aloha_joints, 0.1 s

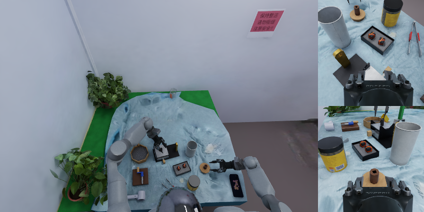R joints -57 27 5 70 32 15 -74, 409 -353 77, 21 80 -56, 97 -25 1, 56. L joints -19 -74 85 -44 -45 -14 76, 544 5 130, -30 -44 -84, -83 56 0, 50. Camera -54 47 1345, 67 -1 -75, -5 -100 -2
[-0.323, -1.299, 1.482, -0.771, -0.791, -0.249, 1.325, 0.49, -0.986, 0.467, 0.094, 1.223, 0.554, 0.253, -1.288, 0.55]

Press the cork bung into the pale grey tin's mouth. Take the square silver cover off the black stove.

[-0.292, -1.334, 1.490, -0.590, -0.782, -0.332, 1.387, 0.47, -0.974, 0.450, 0.064, 1.222, 0.566, 0.255, -1.270, 0.54]
